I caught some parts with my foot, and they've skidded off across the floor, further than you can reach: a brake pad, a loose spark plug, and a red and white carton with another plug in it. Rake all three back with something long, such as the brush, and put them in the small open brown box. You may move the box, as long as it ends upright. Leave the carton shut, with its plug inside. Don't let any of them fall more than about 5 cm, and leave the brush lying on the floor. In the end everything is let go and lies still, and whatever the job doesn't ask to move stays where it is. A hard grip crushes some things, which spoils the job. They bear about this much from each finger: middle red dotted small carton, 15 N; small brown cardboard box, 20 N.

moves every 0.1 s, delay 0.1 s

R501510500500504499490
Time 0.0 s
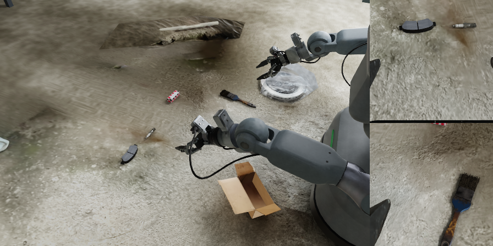C546 R586697520423563508515506599101e726627480 L501693414431556545555500584101e630649333

R502520500500508498490
R503544497499516496465
R504561499499522494471
R504565493497522493460
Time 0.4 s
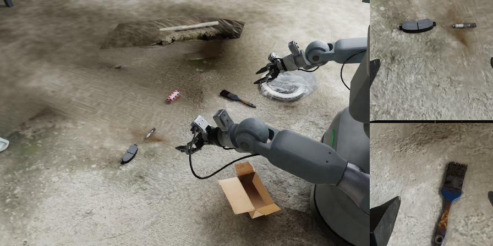C546 R587710522428566522533503595077e722633472 L501693414431556545555500584101e630649333

R503559497498521494472
R501541498498515496475e477515485
R501528496498509498487e488507501
R500511501500503499494
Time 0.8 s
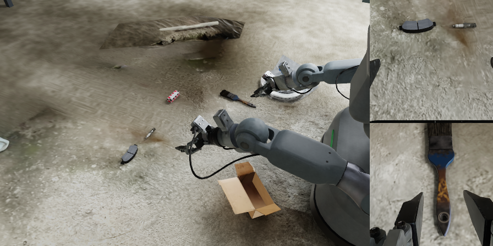C546 R588730521441571538556503583038e712642460 L501693414431556545555500584101e630649333

R500504498
hold
hold
R498510500500501500500
R497521500
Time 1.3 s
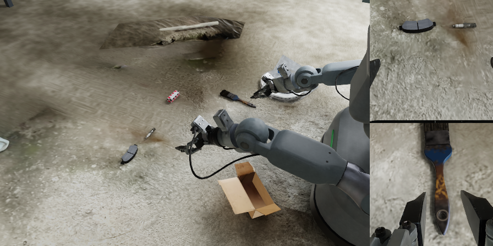C546 R588733521442572539558502582035e710642461 L501693414431556545555500584101e630649333

R498530498
R499532498500501500500e488505511
R500527498e491503514
R501522499
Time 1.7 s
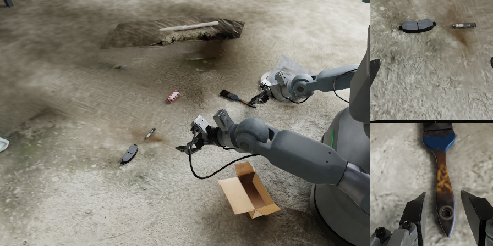C546 R587743521442571540559503581035e706644462 L501693414431556545555500584101e630649333

R501512500500500499465
R500504499500500499465
R498500499500500500477
R498500499500500500481
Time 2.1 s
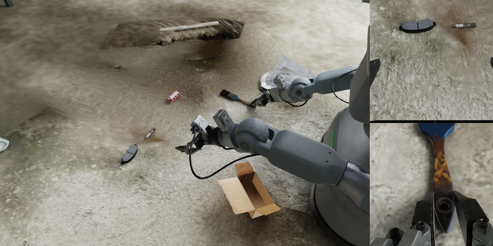C546 R588747521443572540559502581020e704645464 L501693414431556545555500584101e630649333

R499500499500500500481
R499500498500500500481
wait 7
R500490500
R500479500
R492464506500499501490
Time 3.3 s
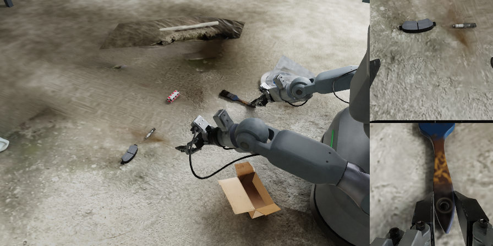C546 R587745520443572540559502581020e705645464 L501693414431556545555500584101e630649333

R485455512501498501490e510493517
R462463521502495503490e488500529
R443479523502492503490
R433491527501491502490
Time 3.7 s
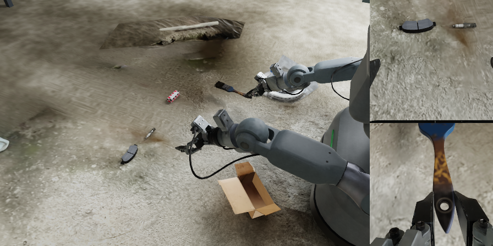C546 R577732524440571537554502584020e703644471 L501693414431556545555500584101e630649333

R432497531502491502490
R432498533502492502490
R433499532501492501490
R440499530501492501490
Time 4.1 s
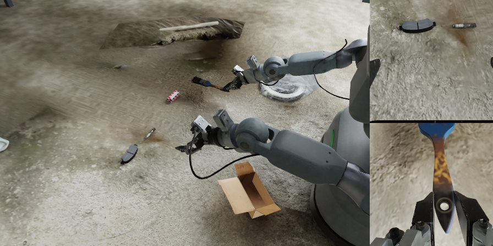C546 R547730533433569529542503591020e680646484 L501693414431556545555500584101e630649333

R447499529502493501490
R466503521501496500490
R479503513500498500490
R493504506
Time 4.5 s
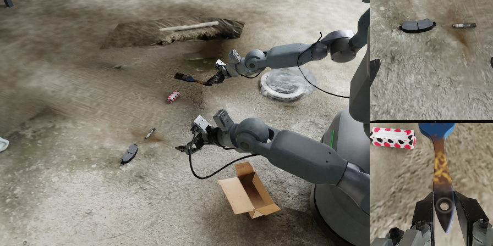C546 R528729542429567523534503594020e660643492 L501693414431556545555500584101e630649333

R499501504
hold
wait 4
R500509500499500497490
R500518499498501493490
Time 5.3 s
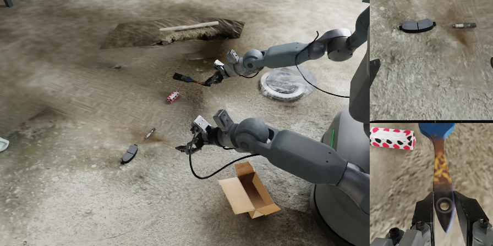C546 R527730543430568523533503594020e656642493 L501693414431556545555500584101e630649333

R498530494496501490490
R496537492495501488490
R492527492497498491490
R488512492499496496490
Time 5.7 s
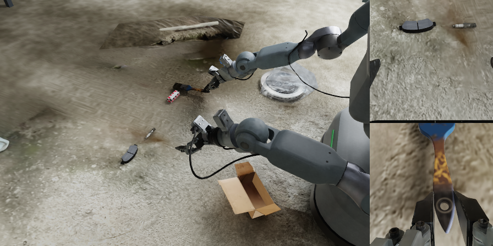C546 R525741541440577519534503594020e645639493 L501693414431556545555500584101e630649333

R486505492500495498490
R484503489500495499490
R483501486499494499490
R485501485499494499490
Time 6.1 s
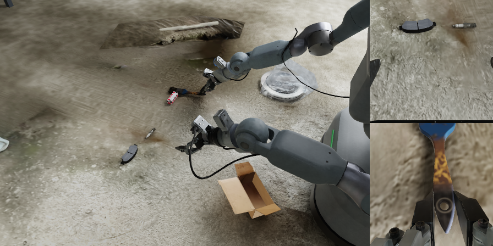C546 R520743537440579515527502596020e635635493 L501693414431556545555500584101e630649333

R487501487500494499490
R489502485500494499490
R491502484500493500490
R492501484499492500490
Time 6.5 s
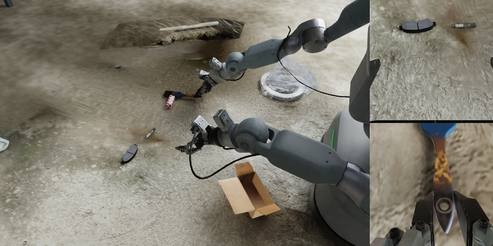C546 R515743532440579510518502598020e628632492 L501693414431556545555500584101e630649333

R495501484499492499490
R495501484500493499490
R496501481500493499490
R496501479500493500490
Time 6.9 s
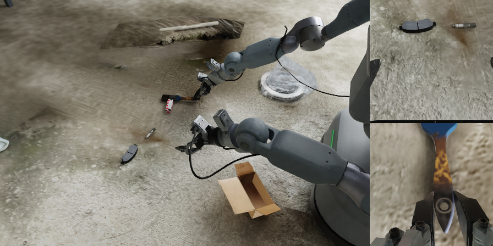C546 R513743526440580503508502600020e625630492 L501693414431556545555500584101e630649333

R497500480500492500490
R500502480500492499490
R500502481500492499490
R501502482499492500490
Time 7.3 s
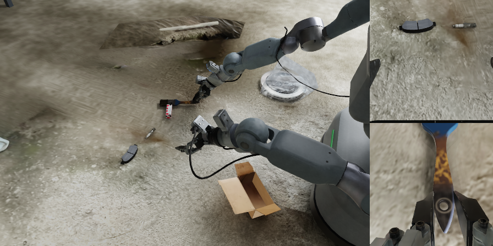C546 R512743519440580497497502600020e626630492 L501693414431556545555500584101e630649333

R501502484500491500490
R501501485500491499490
R501500484500491499490
R501501482500491500490
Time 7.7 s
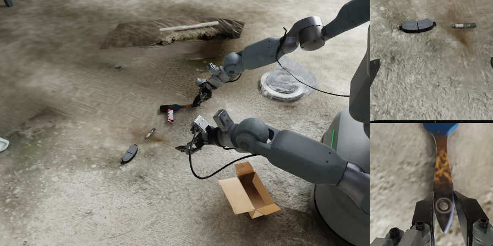C546 R513743513442580489484502599020e625630492 L501693414431556545555500584101e630649333

R503501481500491501490
R504502479500492500490e507502505
R507503477500493500490e512504506
R509503477501493500490
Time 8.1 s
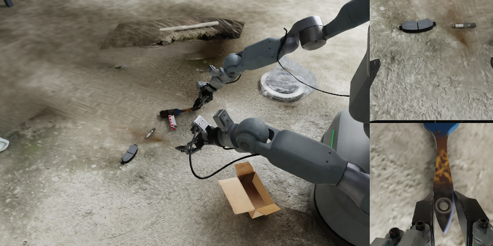C546 R514743506442580482473502596020e627630493 L501693414431556545555500584101e630649333

R510503475499494500490
R509503474499495500490
R509502474500495500490
R510502473500496500490
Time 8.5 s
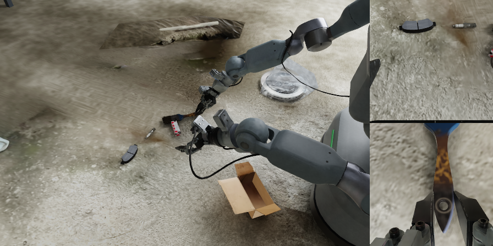C546 R518744497444580478466502594020e633633495 L501693414431556545555500584101e630649333

R510502472500497500490
R510502470499497500490
R511502468
R510502470
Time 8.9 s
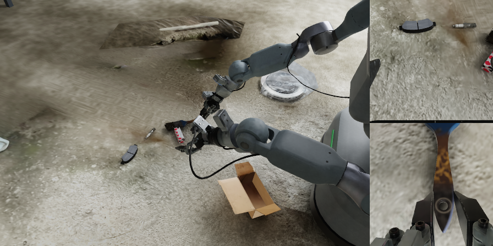C546 R522744487445580476462502593020e640637494 L501693414431556545555500584101e630649333

R509501473
R508500475
R507501480
R506501483
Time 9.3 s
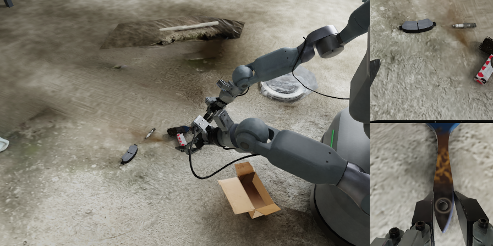C546 R525745478445580475462502592020e645639493 L501693414431556545555500584101e630649333

R504501490e504500502
R502501495e502499503
R502501499
hold
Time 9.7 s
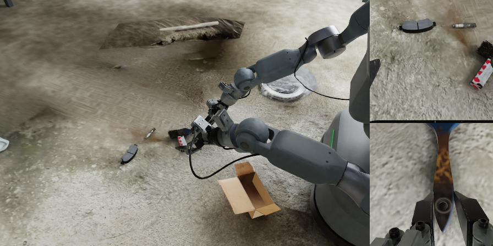C546 R526745475445580475462503592020e647640493 L501693414431556545555500584101e630649333

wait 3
R498494506500499501490
R496488512
R493474516499500503490
R491462514498501505490
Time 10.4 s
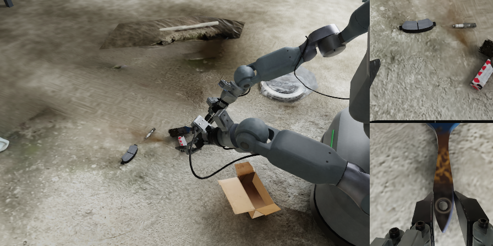C546 R526742477445579474461503592020e649639495 L501693414431556545555500584101e630649333

R503468501499508505490
R517480487499513503490
R537495464498519499490
R545501460500527498490
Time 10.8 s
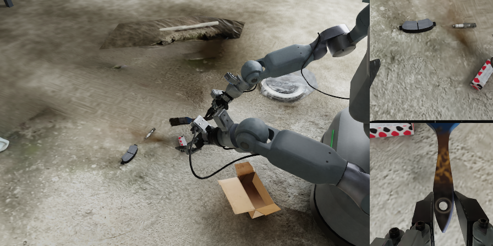C546 R530733478438577483475501597020e661641494 L501693414431556545555500584101e630649333

R550505449498528498490
R551506447497529498490
R546509461498527498490
R541514464497523498490e522503456
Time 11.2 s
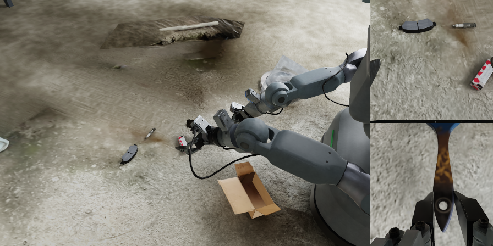C546 R549736461440579509516501599020e681650470 L501693414431556545555500584101e630649333

R525519482499514498490e505500489
R510523490500504499490
R502521499
R500518500
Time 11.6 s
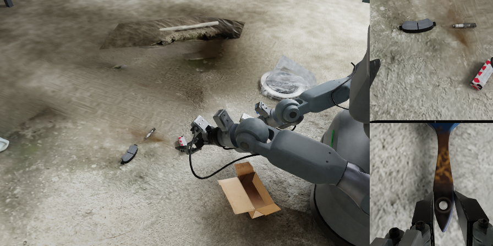C546 R558744454443580518533502594020e685651461 L501693414431556545555500584101e630649333

R499510500500500499521e491500512
R498503500500500500521e494500512
R498500501501499500517
R500500500500500500505
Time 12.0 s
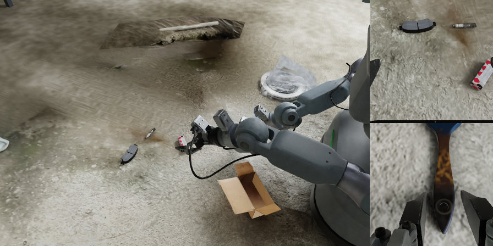C546 R558747454444581518533502594037e683651463 L501693414431556545555500584101e629649333

hold
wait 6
R500490501 L500506506499503498500
R500480501 L501512511497506496500
R505462508 L501525523494512493483
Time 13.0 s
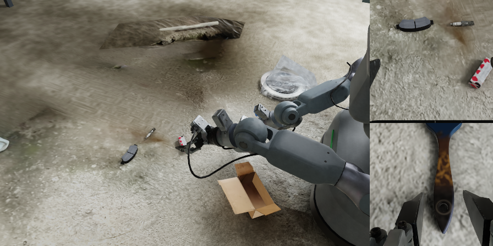C546 R558744454444581518533502594039e684651465 L501694416433558547557500582101e626649333

R509449514e519492529 L501536534491518490483e439492494
R518450533e525486544 L499543539488521488473e424487500
R524457544500498500500 L499546540486522489482
R533465553 L500547541485523490475
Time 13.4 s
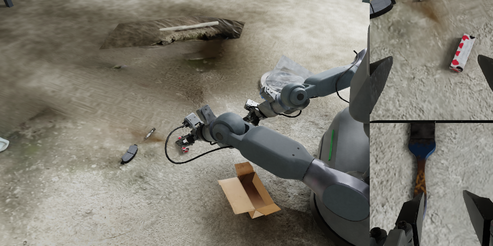C546 R564728464445581517533503594039e693646476 L502708431456572553577499564077e602645333

R532465555 L499549537483523491483
R534467556e533461551 L496543530484519493480
R534468556500500499500e529453555 L497537527487516495487
R530471552 L496526515491510497489
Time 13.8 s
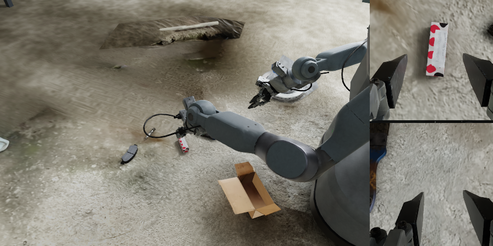C546 R578715487446582517533503594039e707633494 L503726448482586547593499537052e574634347

R526474544 L496517506493506499494
R520483529 L497510499496503500500e489490512
R513489519e503470526 L499503500e492493503
R506496506e497481520 L497501496
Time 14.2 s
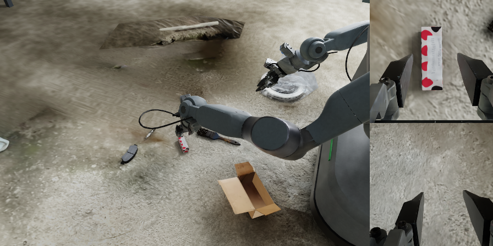C546 R588705504446582517534503594039e715617508 L503732452488590542596499529044e567629358

R502499503 L498501497
R500501497
hold
hold
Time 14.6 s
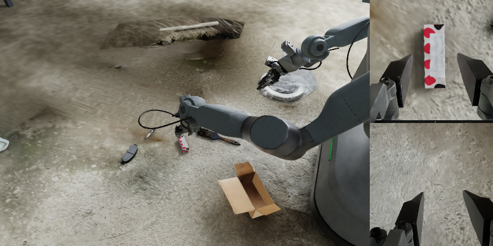C546 R588705505446582517533502594039e714613512 L503732451488590542596499529044e567629359

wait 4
L500511502
L499522504
L501530502
L501531499
L500527497
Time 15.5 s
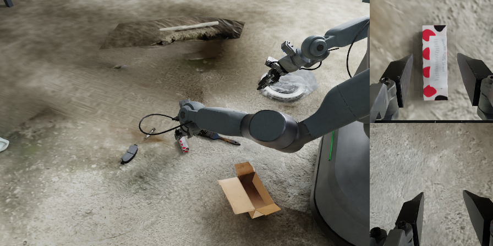C546 R588705504446582517533502594039e714613512 L502740453487590543596500529044e567629365

L501522497
L500511497499499499495
L501504497499499499495
L500500500500500500494
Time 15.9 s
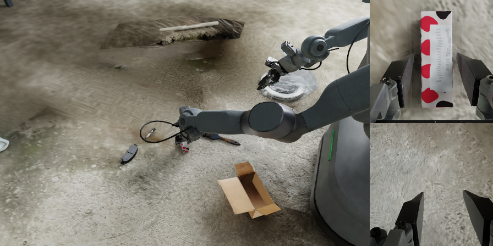C546 R588705504446582517533502594039e714613512 L502747452488590541595499530041e568629373

L501500502500500500494
L501500502500500500494
L502500502500500500494
L501500502500500500494
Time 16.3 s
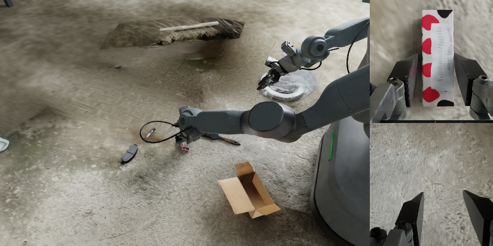C546 R588705504446582517533502594039e714613512 L502747452488590541595499530034e568629373

L501500501500501500494
L501500500500501500494
L500500500500500500494
L500500500500500500494
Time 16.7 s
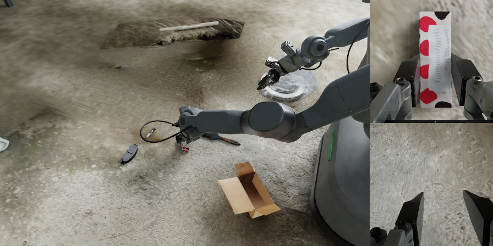C546 R588705504446582517533502594039e714613512 L502747453488590541596499530027e568629373

L500500500500500500495
L500500500500500500495
L500500500500500500507
hold
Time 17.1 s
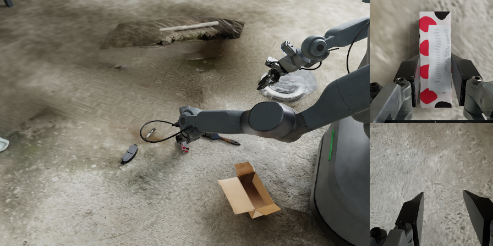C546 R588705504446582517533502594039e714613512 L502747453488590541596499530027e568629373

hold
hold
L500490500
L500480500
L505461497
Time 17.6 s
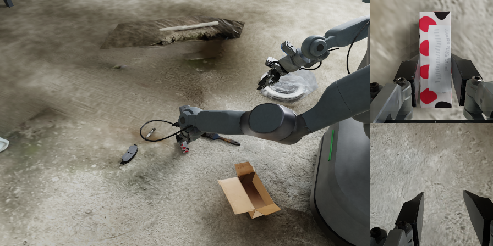C546 R588705504446582517533502594039e714613512 L502745451488591540595499530027e568629368

L513447495
L529451483503503501500
L543459475503504500500
L554475460500505500500e484460426
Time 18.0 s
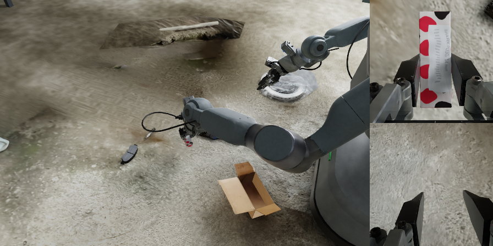C546 R588705504446582517533502594039e714613512 L509728444488590542595499531027e567627345

L557478456499506501500e498467433
L561482456500505500500
L560483458501505499500
L560485457501504499500
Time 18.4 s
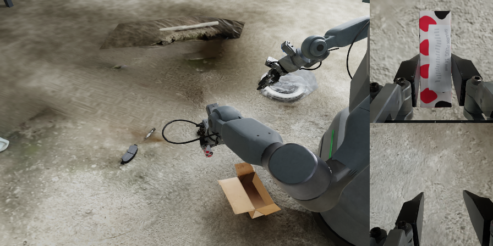C546 R588705504446582517533502594039e714613512 L530720424489591541596500526027e567614317

L557485456502503500500
L559488456502503499500e518464455
L558490454500503499500e516461461
L553495458500503499500
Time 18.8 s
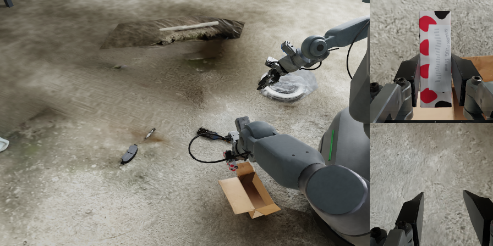C546 R588705504446582517533502594039e714613512 L551715404490590542597500523027e576602298

L548499464501503499500
L533502475
L522502484
L509499495
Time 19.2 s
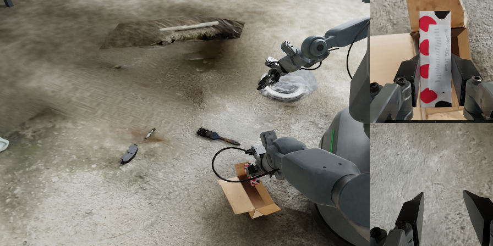C546 R588705504446582517533502594039e714613512 L567715391492590543598499521027e582593288

L504500498
hold
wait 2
L500507500
L500514500
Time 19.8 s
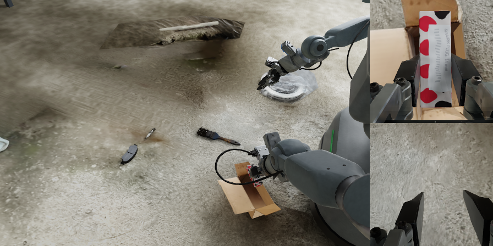C546 R588705504446582517533502594039e714613512 L569716390492590543598499520027e582592288

L500527498
L499536498
L500539496
L500537496
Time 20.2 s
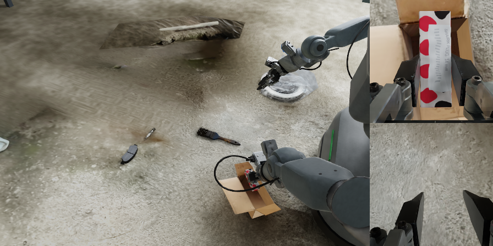C546 R588705504446582517533502594039e714613512 L569726391492590543598499520027e582598291

L500531496
L500526496
L499519497
L500515498
